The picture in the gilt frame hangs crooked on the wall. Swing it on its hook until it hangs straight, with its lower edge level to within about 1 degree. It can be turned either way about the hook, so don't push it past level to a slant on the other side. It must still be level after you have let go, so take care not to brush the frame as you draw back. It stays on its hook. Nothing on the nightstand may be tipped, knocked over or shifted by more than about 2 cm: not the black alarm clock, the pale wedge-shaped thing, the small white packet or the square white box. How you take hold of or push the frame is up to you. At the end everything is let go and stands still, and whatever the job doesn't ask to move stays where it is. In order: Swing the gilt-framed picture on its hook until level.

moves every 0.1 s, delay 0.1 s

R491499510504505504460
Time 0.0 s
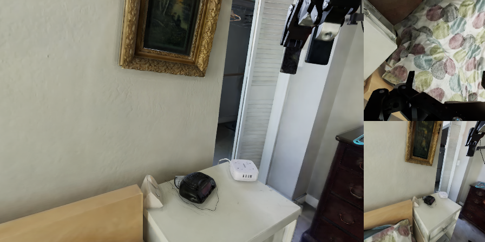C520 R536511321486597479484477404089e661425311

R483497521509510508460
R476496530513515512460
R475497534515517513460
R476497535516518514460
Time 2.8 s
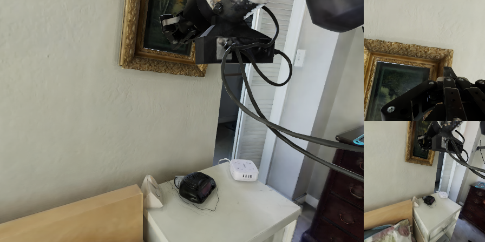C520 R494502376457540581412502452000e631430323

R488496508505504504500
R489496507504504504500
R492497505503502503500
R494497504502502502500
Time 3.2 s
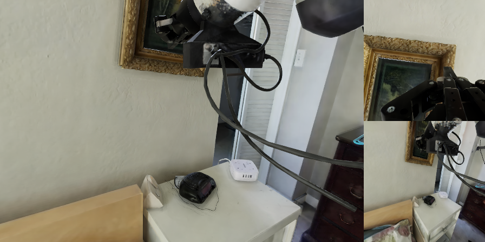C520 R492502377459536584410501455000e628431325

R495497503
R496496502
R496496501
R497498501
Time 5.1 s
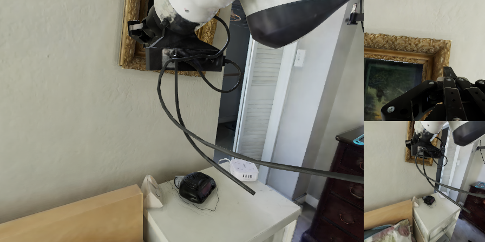C520 R478503388459533585410499457000e616440333

R465506520
R463506521
R462506523
R460506526
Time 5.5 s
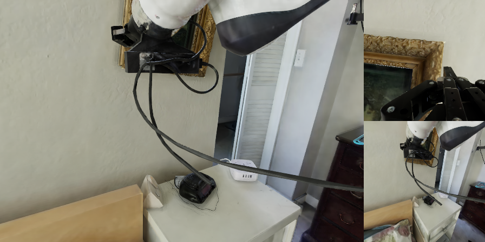C520 R468505394459534585410499457000e608447338

R459507529
R461509532
R464510534
R470509531
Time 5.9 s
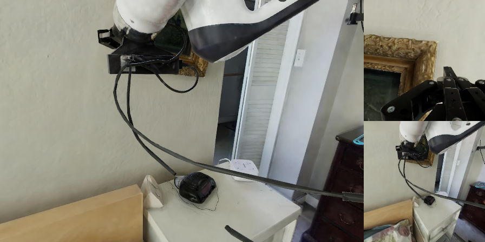C520 R459507402461533586409500458000e601456341

R476508527
R485507522499497500500
R493506518499497500500
R500505515500497499500
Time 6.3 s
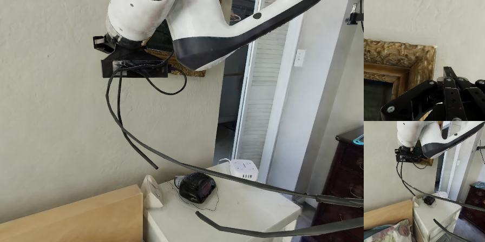C520 R455510410461534586409500459000e596464343

R505505513499497499500
R509505512499497499500
R512507512499497500500
R516508512499497500500
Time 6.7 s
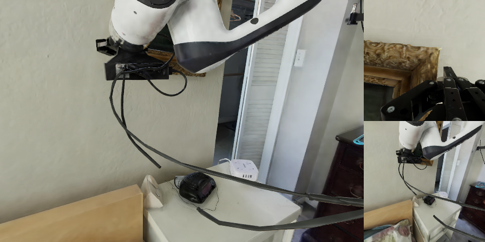C520 R455511413461533586409501458000e596465344

R518509511
R517506507
R518503505
R518501504
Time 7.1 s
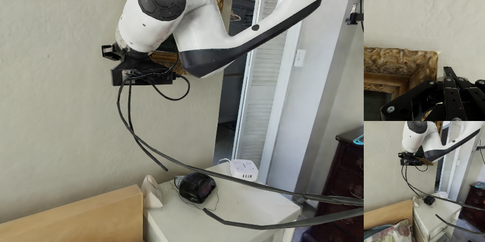C520 R457514416460533586409500458000e597465346

R519500504
R519501505
R520501505
R520501505
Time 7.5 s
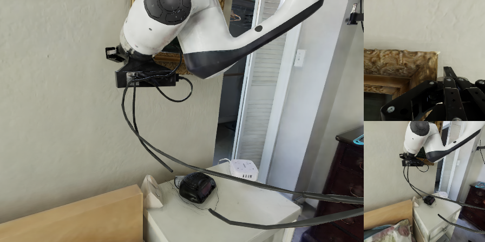C520 R459516418460533586409500458000e598464346

R518500504
R516499503
R514498501
R513497501
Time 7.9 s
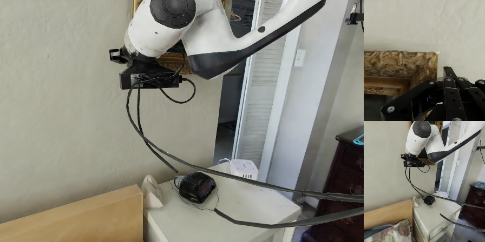C520 R461516419460533585410500457000e599462347

R512497500
R510500499
R507504497
R503506496
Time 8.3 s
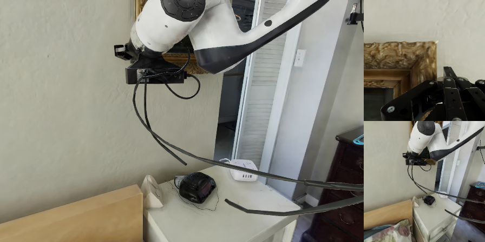C520 R464514419458533585410500456000e602459347

R500506497
R498504498
R497502500
R497500500
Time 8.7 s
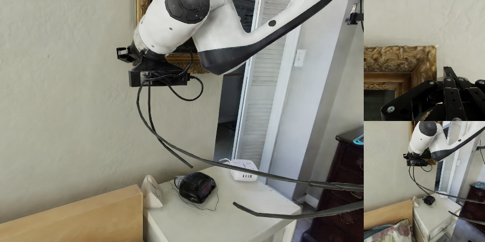C520 R464516418458534584410500456000e602458347

R496500500
R496500500
R496500500
R496500501
R496500501
R496500501
R497500500
R497501500
R497502500
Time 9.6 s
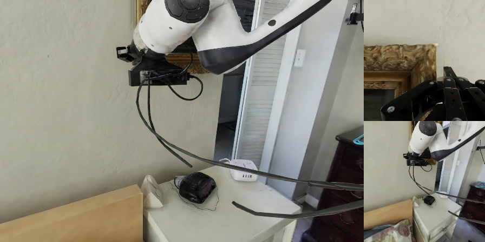C520 R464515418458534584410500456000e602458347

R498502500
R499502501
hold
hold
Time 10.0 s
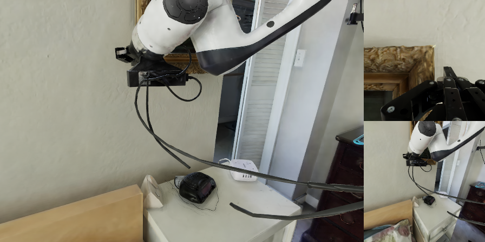C520 R464516418458534584410499456000e602459347

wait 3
R499498492
R497496484
R504492472
R512489463
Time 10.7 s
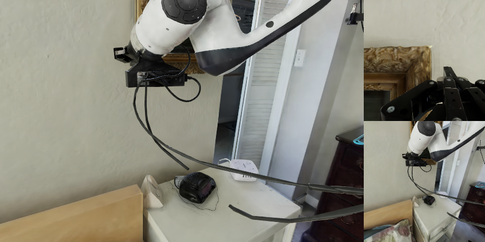C520 R462516417458534584411500455000e601459346

R524485459499501499540
R536484457499502499540
R542484460498502499540
R548484460499502500540
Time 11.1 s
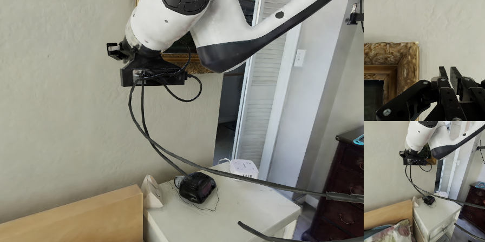C520 R464512405457533584411500455021e604453341

R550486461499502500540
R550488463499502499540
R543491472499502499540
R540492476499502499540
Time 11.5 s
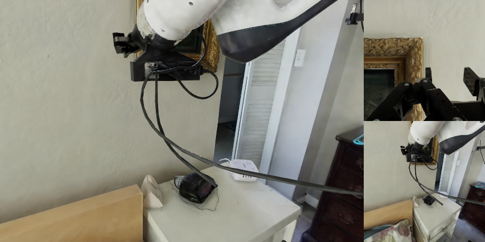C520 R470508396457533584411500455053e609446337

R536494479499502500531
R533495480499502500522
R531496481499502500513
R528496483
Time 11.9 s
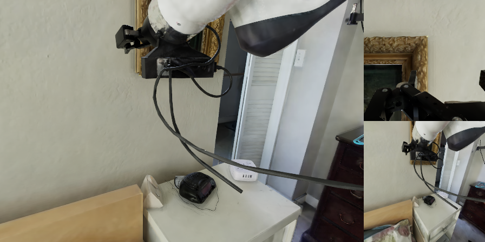C520 R476506391458533584411500455089e614441333

R526496485
R525496486
R524497486
R523497486
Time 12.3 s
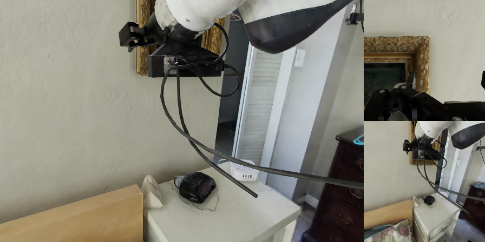C520 R479505388458533584411500455089e616439331

R522497487
R520498490
R518498492
R517499494
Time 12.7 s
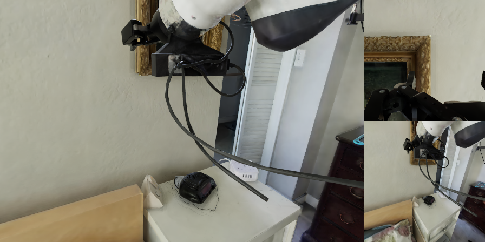C520 R480505386458533584411500455089e618438330

R516500494
R515500494
R515500494
R514499495
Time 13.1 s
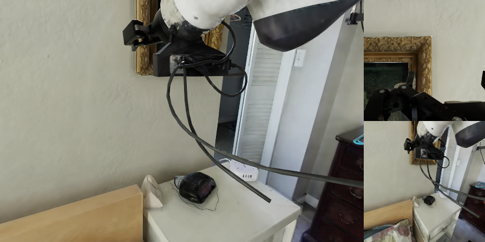C520 R482505386458534584410500456089e619437330

R510498497
R506499499
R503500501
R500501502
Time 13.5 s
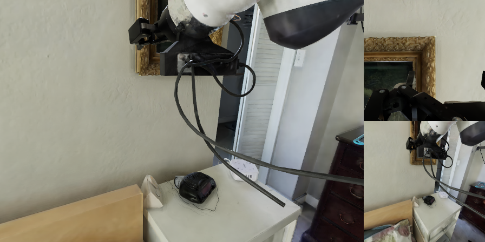C520 R485504384459534585410500456089e621436328

R498502502
R497501501
R496501500
R496501500
